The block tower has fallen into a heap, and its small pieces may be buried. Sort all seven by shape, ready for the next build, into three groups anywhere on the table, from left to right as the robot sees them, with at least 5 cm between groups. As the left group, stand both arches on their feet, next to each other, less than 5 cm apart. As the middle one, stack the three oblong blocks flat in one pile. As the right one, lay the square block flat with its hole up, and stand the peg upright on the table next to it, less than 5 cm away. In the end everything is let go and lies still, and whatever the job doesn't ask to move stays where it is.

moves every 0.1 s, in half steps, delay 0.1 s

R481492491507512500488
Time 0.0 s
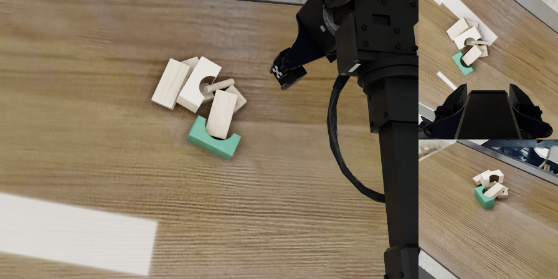C572 R553634303499600499417498444056

R467482484517528497488
R456484475521532498493
R446488473523528499500
R448494472520528500500
R447496471520528500500
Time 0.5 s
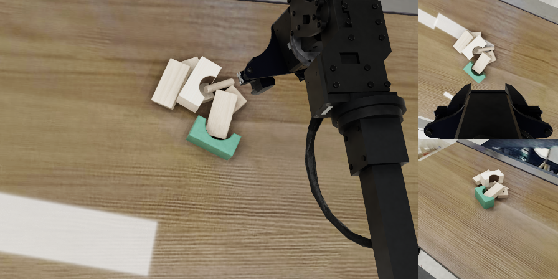C572 R544633299499599510406503467045

R446500473520526500500
R446502473520526500500
R449512478520528500500
R451522482522526501500
R460540490518526499500
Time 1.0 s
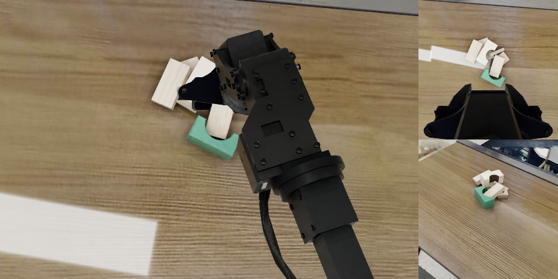C572 R532635293505597525400506497045

R468552499516526499500
R480558507516526499500
R491560513516526499500
R499560514516528499500
R505558516513528499500
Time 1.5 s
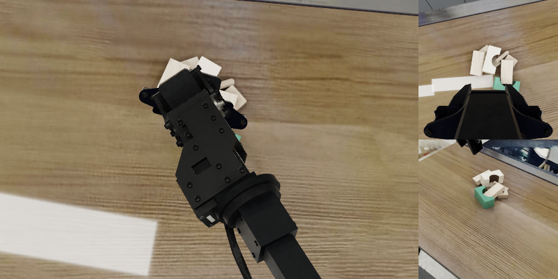C572 R527647295514591538404504526045

R503538510507514500500
R506532509507512500500
R508532513510518500500
R507534510507516500500
R505528506506510499500
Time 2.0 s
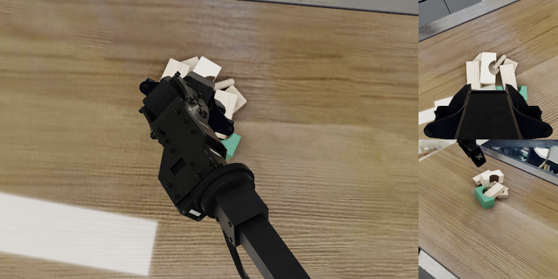C572 R528655299522588543410501543045

R505520506
R505516506
R509514509502502501500
R510512510
R510514510
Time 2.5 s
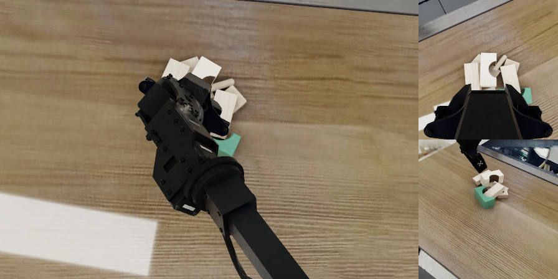C572 R528659301524587543411501545045

R511512513503504502500
R510508510
R508504506
R506500505
R506500505
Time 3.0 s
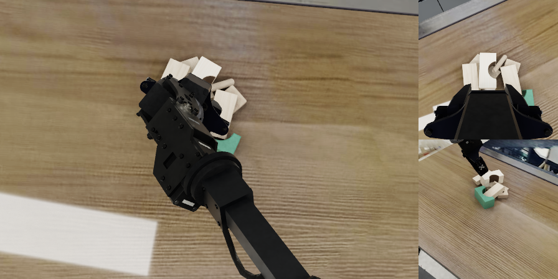C572 R529662301524587543411502546045

R506500505
R506500502
hold
hold
hold
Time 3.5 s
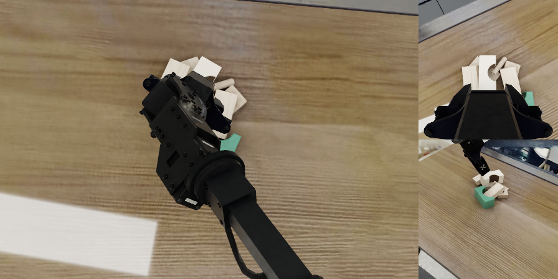C572 R529661302524587544412501547045

hold
R503518500
R504536501497500500500
R510546507
R511546518498502499500
R509528514
R507520508
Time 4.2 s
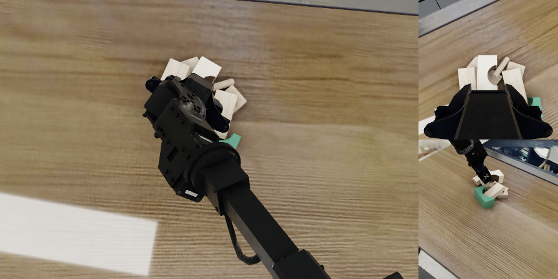C572 R531669304524587544412500547045

R505516511
R502512507
R503506502
R499502502500500500471
R500500503500500500472
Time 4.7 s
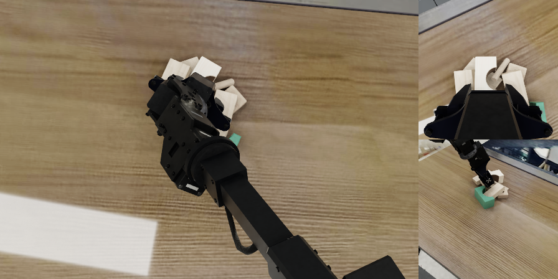C572 R532672306524587544412500547039

R499500502500500500484
R499500502500500500488
R499500502500500500488
R500502500500500500488
R500488500
R501478498
R503466500
R503458500
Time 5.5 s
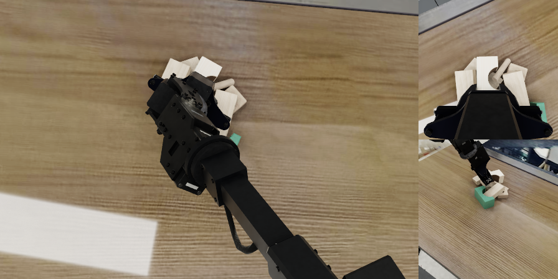C572 R532671306524587543412501547028

R500468503
R500484500
R501492498
R501494498
R501494498
R500494500
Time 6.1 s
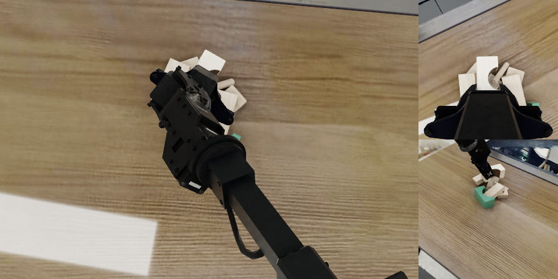C572 R532667306523587544412500547028

R500494500
hold
hold
hold
hold
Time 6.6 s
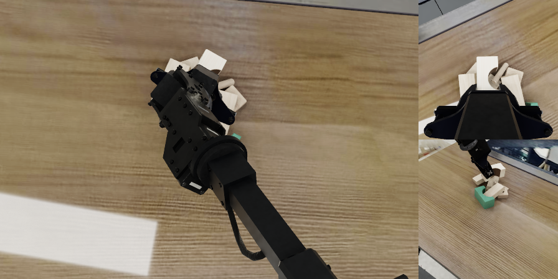C572 R532666306523587544412500547028

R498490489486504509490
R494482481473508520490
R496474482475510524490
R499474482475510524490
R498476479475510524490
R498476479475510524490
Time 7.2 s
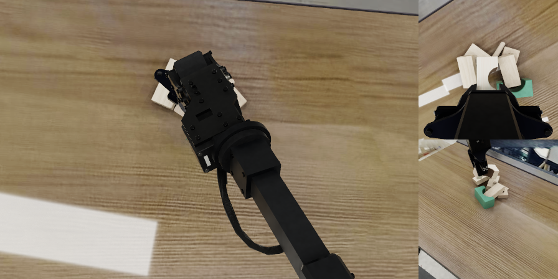C572 R529662300509597521415497552028

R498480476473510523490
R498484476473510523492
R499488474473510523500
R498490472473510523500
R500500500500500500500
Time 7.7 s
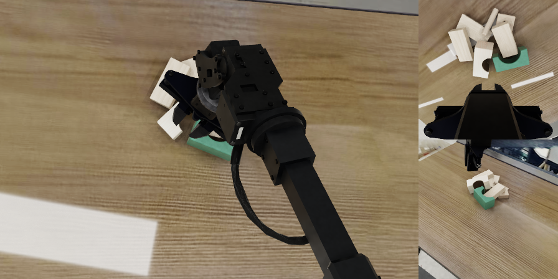C572 R528657293490599497420493559017

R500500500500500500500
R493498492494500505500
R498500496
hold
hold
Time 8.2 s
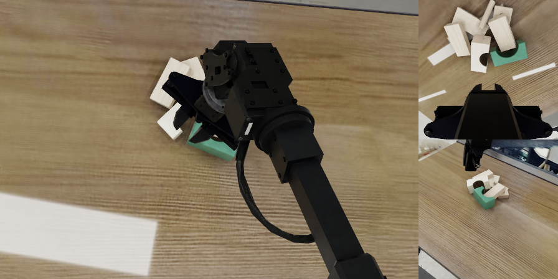C572 R527656291485599492421493561017

hold
R512496521490502507524
R526488542479508515524
R539504558473512517513
R545524560471512516500
R536528546479510512500
